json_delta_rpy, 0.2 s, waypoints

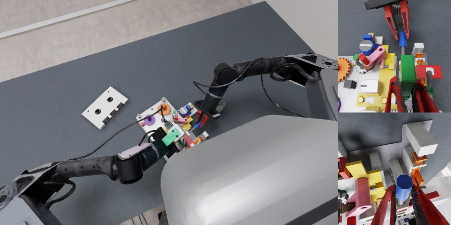R 320 -133 104, -35 43 -83, -93 -23 27, 14. L 289 -10 184, 22 -74 -64, -97 -25 -5, 11. Camera 169 76 773, 34 -15 -93, -40 -91 0

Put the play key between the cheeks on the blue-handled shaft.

{"right": {"position": {"x": 0.1, "y": -0.1, "z": -0.1}, "rotation": {"roll": 0.0, "pitch": -0.1, "yaw": 0.0}, "grip": 0.12}, "left": {"position": {"x": -0.5, "y": -7.8, "z": -12.9}, "rotation": {"roll": -0.6, "pitch": -1.6, "yaw": -1.5}, "grip": 0.00}}
